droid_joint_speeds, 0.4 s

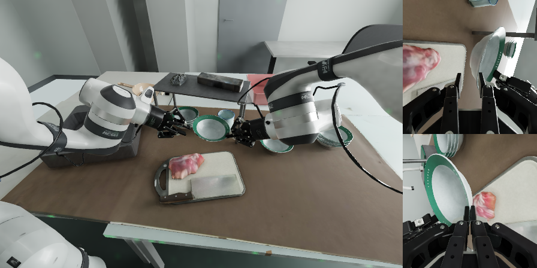R joints 17 -10 20 -141 100 156 -26, 448 -34 176, 35 74 -58, -25 -52 -82, 5. L joints -22 -24 -8 -151 -78 147 12, 436 137 199, 32 -71 -63, 26 -57 78, 30. Camera -73 3 623, 75 11 -65, 12 -99 -2

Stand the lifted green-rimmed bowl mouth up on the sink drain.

[0.00, 0.00, 0.00, 0.00, 0.00, 0.01, 0.00, 1.00, 0.03, 0.01, -0.21, 0.08, 0.39, 0.22, -0.36, 0.66]
